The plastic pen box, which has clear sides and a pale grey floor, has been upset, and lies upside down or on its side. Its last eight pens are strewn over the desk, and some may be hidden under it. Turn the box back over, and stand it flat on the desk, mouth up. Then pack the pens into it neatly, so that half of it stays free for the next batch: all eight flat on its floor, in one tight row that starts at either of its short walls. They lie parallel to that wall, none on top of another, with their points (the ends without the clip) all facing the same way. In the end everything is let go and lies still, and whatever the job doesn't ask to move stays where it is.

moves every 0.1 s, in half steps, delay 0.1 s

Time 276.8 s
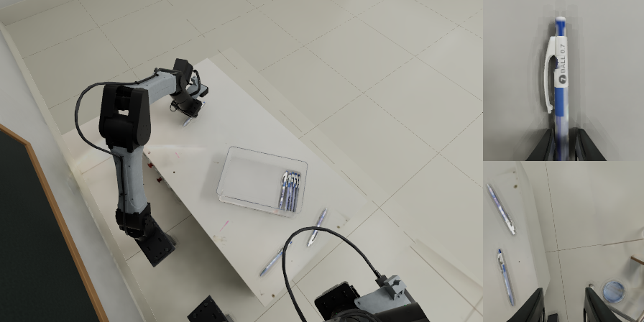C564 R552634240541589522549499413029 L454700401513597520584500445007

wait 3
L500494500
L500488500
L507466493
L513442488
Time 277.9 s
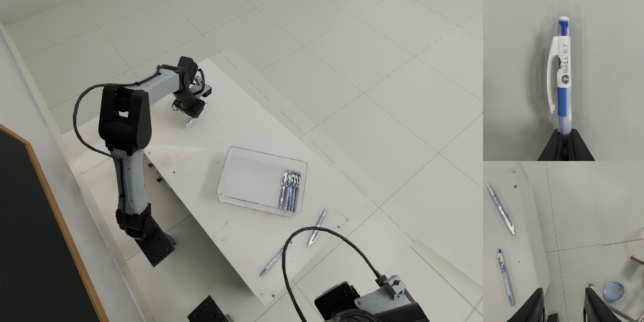C564 R552634240541589522549499413029 L461690394512598517583499444007

L595362399503492492500
L595388391497486489500
L598426382493478481500
L604448377491472473500
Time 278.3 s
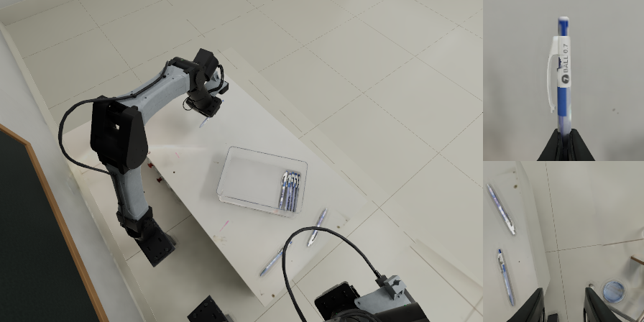C564 R552634240541589522549499413029 L479673378517597519583496444007

L607468369488468467500
L617476373488466461500
L625476379487466457500
L632474383489466453500
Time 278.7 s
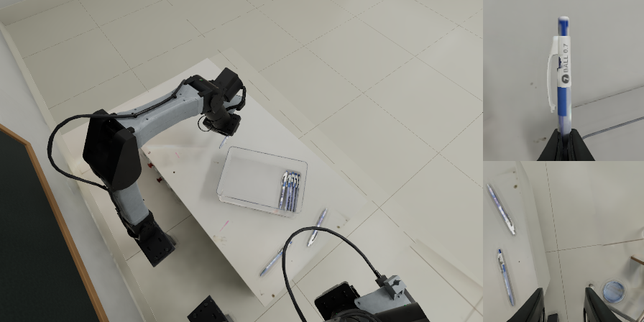C564 R552634240541589522549499413029 L496672356526596514587483454007

L635470386487466452500
L635470386486466453500
L635476392486468456500
L630484393486470459500
